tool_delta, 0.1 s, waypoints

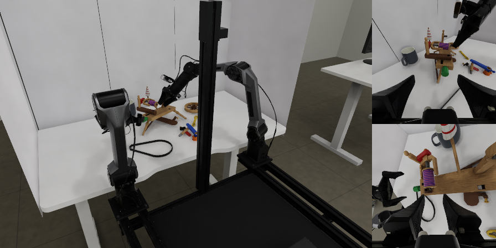R -115 551 1164, -65 74 -15, 46 55 69, 39. L -249 566 1043, 28 41 87, 95 1 -31, 100. Camera 705, 0 50 87, 100 0 0

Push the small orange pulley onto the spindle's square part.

R403548490462483521495 L500500499499499500500
